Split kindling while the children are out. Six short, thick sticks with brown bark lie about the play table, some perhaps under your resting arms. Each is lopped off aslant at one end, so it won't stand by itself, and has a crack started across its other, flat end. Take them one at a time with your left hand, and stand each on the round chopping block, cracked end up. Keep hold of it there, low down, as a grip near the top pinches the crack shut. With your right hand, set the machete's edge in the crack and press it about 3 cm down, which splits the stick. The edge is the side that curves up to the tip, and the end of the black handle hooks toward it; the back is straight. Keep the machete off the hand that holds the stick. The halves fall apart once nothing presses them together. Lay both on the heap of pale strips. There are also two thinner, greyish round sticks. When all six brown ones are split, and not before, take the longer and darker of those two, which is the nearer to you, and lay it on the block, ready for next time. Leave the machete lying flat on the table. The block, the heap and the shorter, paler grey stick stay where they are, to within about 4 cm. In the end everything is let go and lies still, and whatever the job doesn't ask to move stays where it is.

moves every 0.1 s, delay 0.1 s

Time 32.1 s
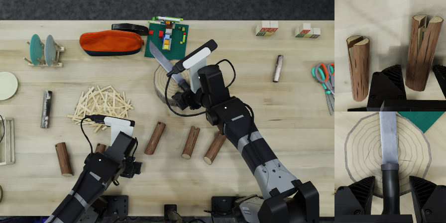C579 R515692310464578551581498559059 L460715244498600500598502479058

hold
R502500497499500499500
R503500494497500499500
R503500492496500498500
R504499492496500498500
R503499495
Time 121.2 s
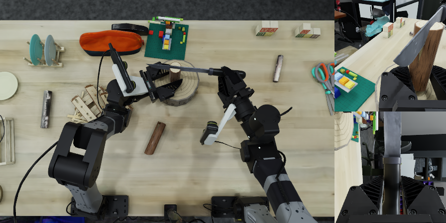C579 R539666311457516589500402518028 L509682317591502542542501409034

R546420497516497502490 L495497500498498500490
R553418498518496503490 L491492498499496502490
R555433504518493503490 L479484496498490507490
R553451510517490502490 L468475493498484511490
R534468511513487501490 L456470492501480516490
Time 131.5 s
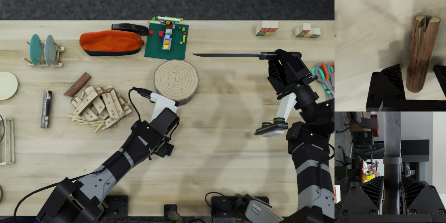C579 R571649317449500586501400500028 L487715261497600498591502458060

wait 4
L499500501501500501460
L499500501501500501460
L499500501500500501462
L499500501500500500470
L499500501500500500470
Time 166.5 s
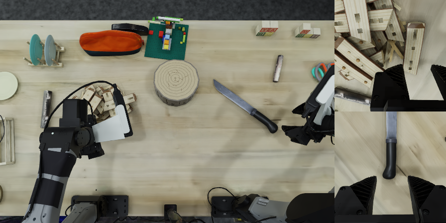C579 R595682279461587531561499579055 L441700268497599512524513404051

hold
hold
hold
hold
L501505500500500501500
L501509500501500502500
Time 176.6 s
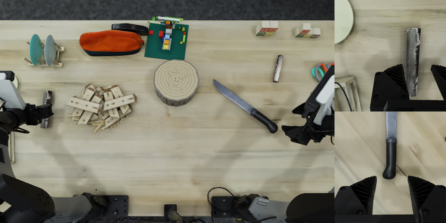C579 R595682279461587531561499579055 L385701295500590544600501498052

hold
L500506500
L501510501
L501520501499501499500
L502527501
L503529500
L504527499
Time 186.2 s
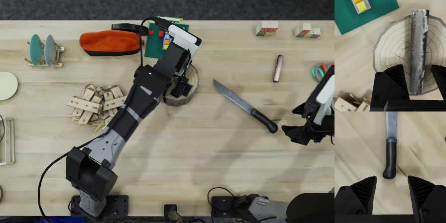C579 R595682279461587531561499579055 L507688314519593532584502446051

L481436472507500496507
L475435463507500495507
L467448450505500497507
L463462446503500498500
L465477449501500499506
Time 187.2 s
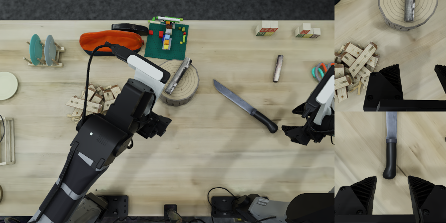C579 R595682279461587531561500579055 L488662284522590537584502446065

L496497497
L496497498
L496497498
L496497498
L497496498
L498496498
L499498499
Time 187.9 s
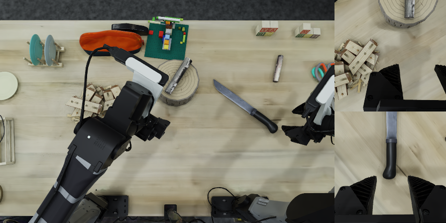C579 R595682279461587531561500579055 L487662283521590537584502446065

hold
hold
hold
hold
hold
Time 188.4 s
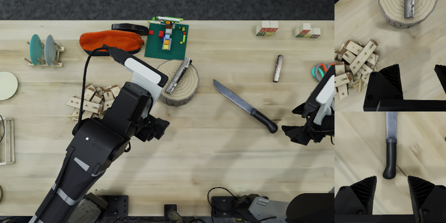C579 R595682279461587531561500579055 L487662282522590538584503445065

hold
hold
hold
hold
hold
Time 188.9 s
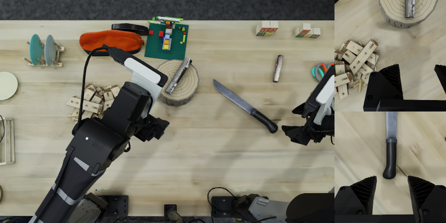C579 R595682279461587531561500579055 L486662282522590537584502445065

hold
hold
hold
hold
hold
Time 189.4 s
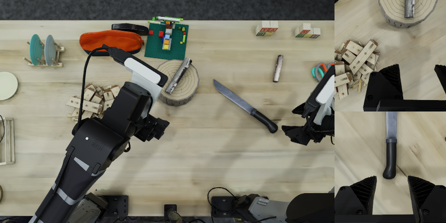C579 R595682279461587531561500579055 L486662282522590537584502445065

done
